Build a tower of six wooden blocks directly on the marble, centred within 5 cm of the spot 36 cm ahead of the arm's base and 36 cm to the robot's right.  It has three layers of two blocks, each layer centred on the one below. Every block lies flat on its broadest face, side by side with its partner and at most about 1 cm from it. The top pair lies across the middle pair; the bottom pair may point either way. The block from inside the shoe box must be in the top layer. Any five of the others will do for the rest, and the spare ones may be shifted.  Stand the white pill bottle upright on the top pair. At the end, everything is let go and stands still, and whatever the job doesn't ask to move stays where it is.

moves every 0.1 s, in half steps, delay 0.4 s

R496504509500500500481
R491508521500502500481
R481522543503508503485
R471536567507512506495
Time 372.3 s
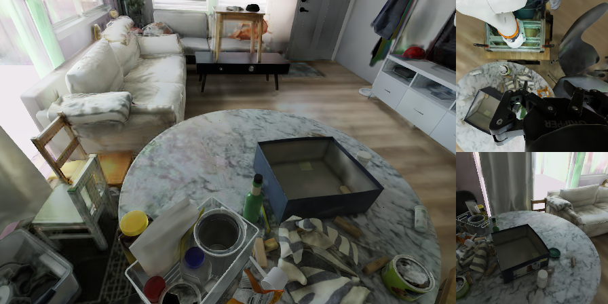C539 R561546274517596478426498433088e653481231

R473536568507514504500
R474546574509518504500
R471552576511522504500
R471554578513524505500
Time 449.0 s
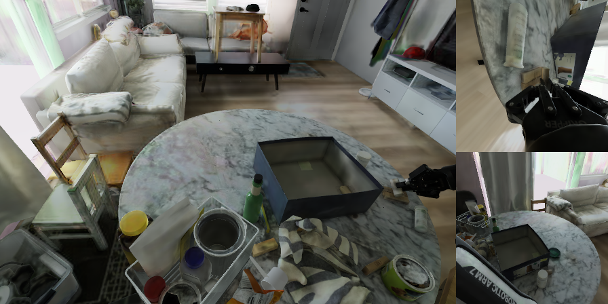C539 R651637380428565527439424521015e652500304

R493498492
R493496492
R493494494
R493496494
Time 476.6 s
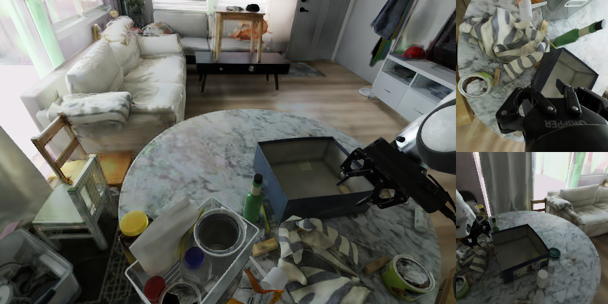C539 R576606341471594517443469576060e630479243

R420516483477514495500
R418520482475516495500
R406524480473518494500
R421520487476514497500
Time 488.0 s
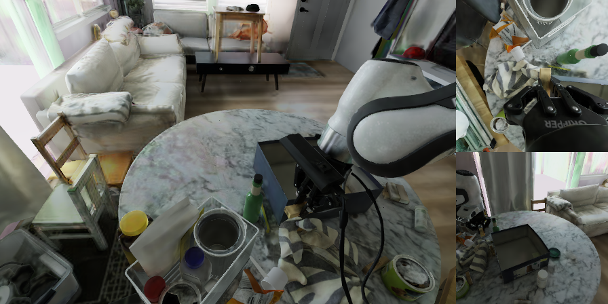C539 R552610335481598493470501595025e624481263

R564480528501510504490
R565480528501512504490
R575482532501512504490
R560484525501510504490
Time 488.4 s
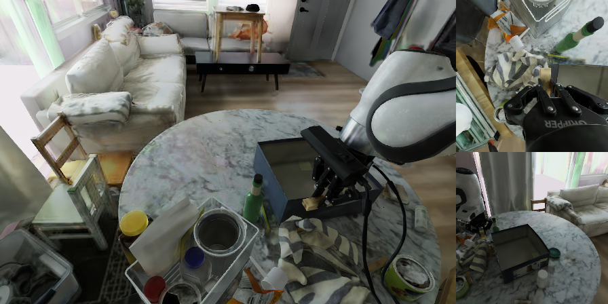C539 R563608339482598494475501597025e626480258

R564486528501510504490
R565488528501512504490
R577490533499514504490
R560490527499510504490
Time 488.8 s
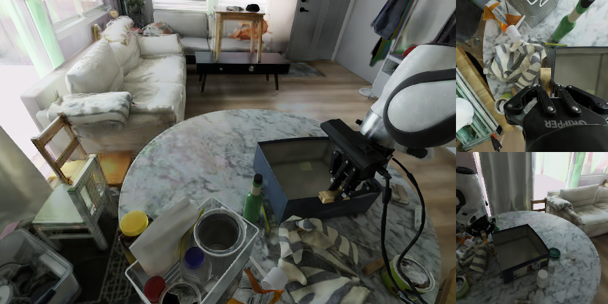C539 R574606343481598496480501598025e627479255

R563492530501510504490
R565494532501512504490
R576496537501512504490
R561496530502510502490
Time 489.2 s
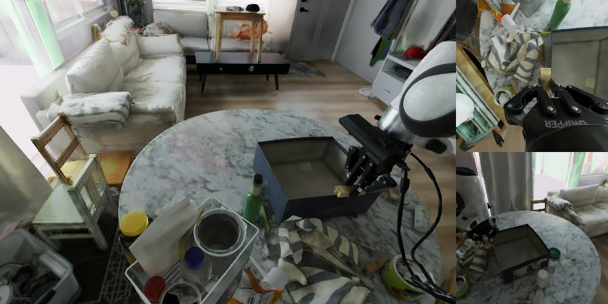C539 R585605347481598496485501599025e629479253

R565498532502510502490
R569500533500512502490
R580504538500512502490
R567504533500510500490
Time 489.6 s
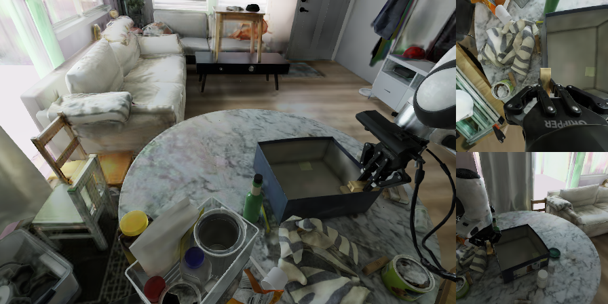C539 R595605351480598498491500600025e630479254

R570510536500510500490
R574514538500510500490
R583518544500512500490
R569516541500508500490
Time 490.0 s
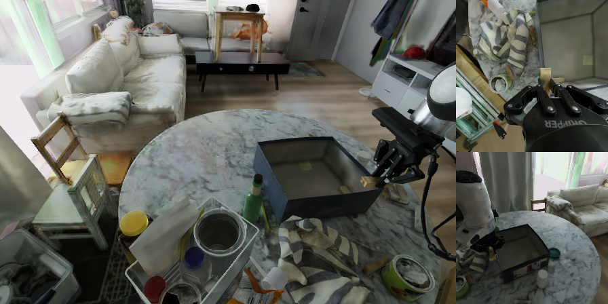C539 R606605355479598499497500600025e631479255

R571520548500510498490
R572524554500512498490
R581528562502514498490
R567526557502512498490
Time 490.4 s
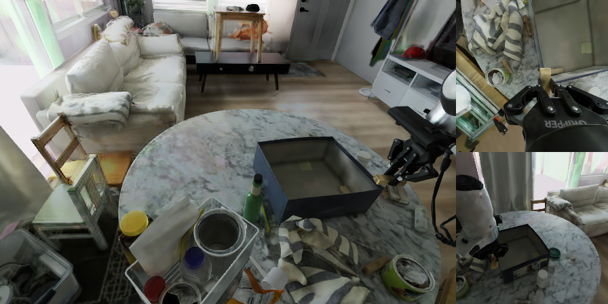C539 R617606357479598500503501600025e633479257

R571534560502512498490
R573540561502514498490
R582546565502516498490
R567540557502512498490
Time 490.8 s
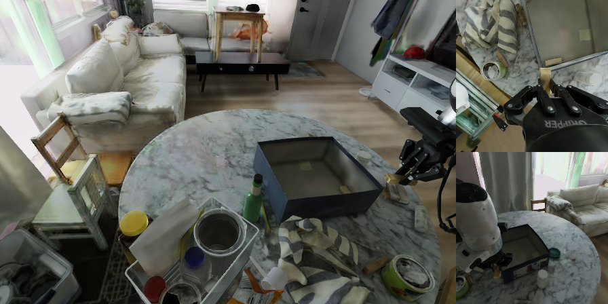C539 R627608361479598501510501600025e635479261

R567550557503514497490
R565560561503514497490
R568570564503518497490
R557562557501516496490
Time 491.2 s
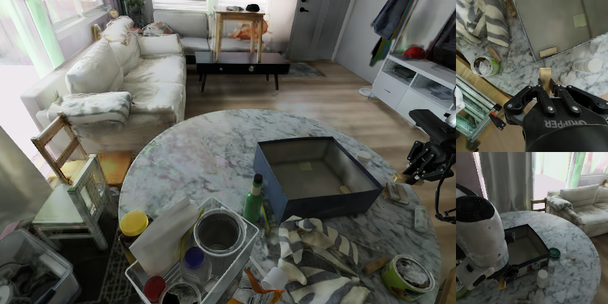C539 R636612365478598502517501599025e638480267

R550570554500516498490
R542570552500516498490
R535568548502516498490
R528558543502514498490
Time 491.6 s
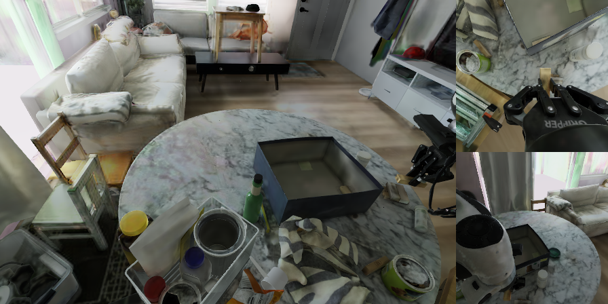C539 R644619369479598504524501597025e641482275

R520552539502512498490
R513546535502512498490
R509542535502512498490
R507536532504510499490
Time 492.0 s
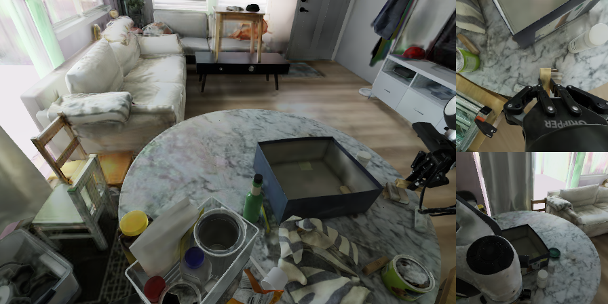C539 R649627372480598504528501596025e644485282

R506534530504510499490
R504534528504508501490
R503532525502508500490
R503530523504506501490
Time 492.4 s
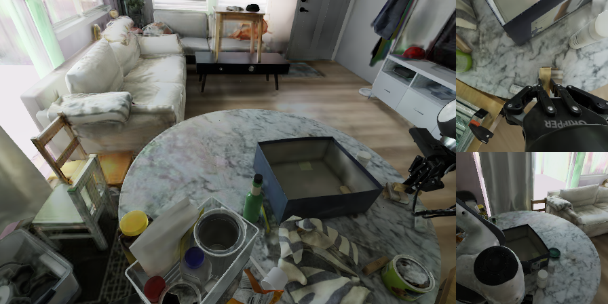C539 R650631373480598505529502596025e646487287

R504528521504506499490
R504524521504506499490
R502520521504504499490
R502516521
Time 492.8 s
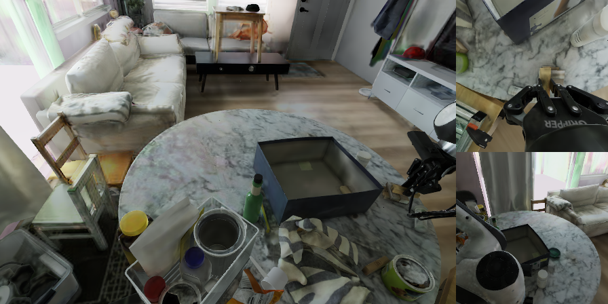C539 R651634373480598504531502595025e646489288

R501514523
R501514523
R501514523
R500514520
